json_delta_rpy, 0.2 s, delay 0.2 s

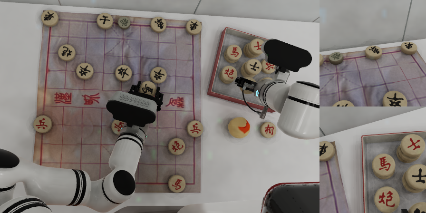R 349 -125 81, 34 -12 -93, -32 -95 0, 45. L 339 145 55, 70 -21 -68, -29 -96 1, 45. Camera 153 209 870, 17 -11 -98, -1 -99 11

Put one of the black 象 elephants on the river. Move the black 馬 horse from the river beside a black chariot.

{"right": {"position": {"x": -3.2, "y": 17.7, "z": -0.1}, "rotation": {"roll": 0.0, "pitch": 0.3, "yaw": 2.7}, "grip": 0.63}, "left": {"position": {"x": 19.8, "y": 19.7, "z": 5.5}, "rotation": {"roll": 0.0, "pitch": -0.1, "yaw": 4.5}, "grip": 0.62}}
